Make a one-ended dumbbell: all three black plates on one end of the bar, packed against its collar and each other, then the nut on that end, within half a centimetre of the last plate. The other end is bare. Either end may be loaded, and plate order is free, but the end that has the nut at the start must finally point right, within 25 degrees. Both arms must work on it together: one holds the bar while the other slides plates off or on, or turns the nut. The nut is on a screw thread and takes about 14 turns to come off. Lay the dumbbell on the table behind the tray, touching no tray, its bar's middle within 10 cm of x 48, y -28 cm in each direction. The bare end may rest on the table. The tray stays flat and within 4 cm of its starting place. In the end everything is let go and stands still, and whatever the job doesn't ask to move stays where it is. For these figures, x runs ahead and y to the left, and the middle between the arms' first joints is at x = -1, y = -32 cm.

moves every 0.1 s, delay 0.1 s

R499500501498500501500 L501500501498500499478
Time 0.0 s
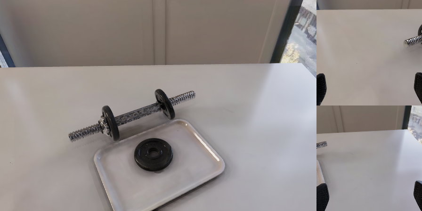C540 R570575295500526596600502499100 L420580296496538593600503503100

R498500502495500502500 L503500502495500498478
R495501505489499504500 L507500506489501495489
R492498508484498505500 L511497509485502492500
R490497511481498507500 L516495513482501490500
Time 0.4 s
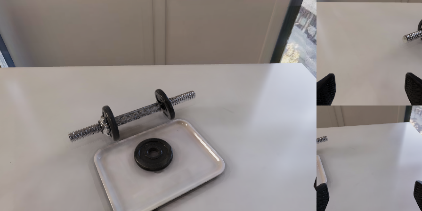C540 R569577296498537593600505499100 L422581297498547588600499503079

R488498513480499508500 L520495515480502488500
R484499516480499510500 L524496518480500486500
R482500518479500512500 L526497520480499485500
R480499520480502513500 L528497522481496486500
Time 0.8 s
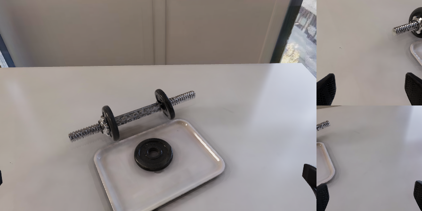C540 R565576301491557582599516499100 L428580302507565575599485503079

R480499522480503513500 L530497524481496486500
R479500524481505512500 L532496526482493485500
R477500525481505512500 L534496527482492485500
R475500526482507514500 L537496528483489484500
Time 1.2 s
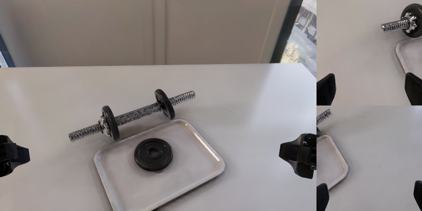C540 R558576308485572568595529490100 L438578310514578561595473513079

R475500527482508514500 L537496528484488485500
R481500519487506510500 L527498519488491489500
R480500520488507510500 L526498519489490490500
R478501522487509511500 L529499522488489489500
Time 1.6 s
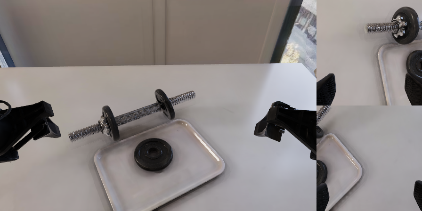C540 R552577316481580557591536478100 L446578318518584551589464529079

R482500519490507509500 L525499518490490491500
R481500521489509510500 L526500520490489491500
R479501525488510511500 L528501523489487490500
R483501520490508509500 L523501518491489492500
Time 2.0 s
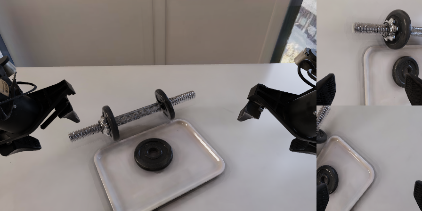C540 R546577324478585549584542465100 L454578326520588544580460544079

R482501522490510510500 L524502521491487492500
R480502525488512511500 L526503524490485491500
R476502532486514512500 L530503530489482490500
R475502535486516513500 L531504532488481490500
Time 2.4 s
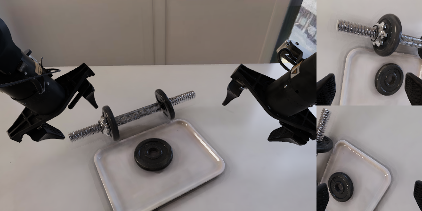C540 R540578333474587542573546449100 L462578335521590539568458560079

R476503535486516513500 L532505532489481489500
R476503535487516513500 L532505531489480489500
R483503523490511510500 L523504520492486492500
R483502523491512510500 L523503520492486493500
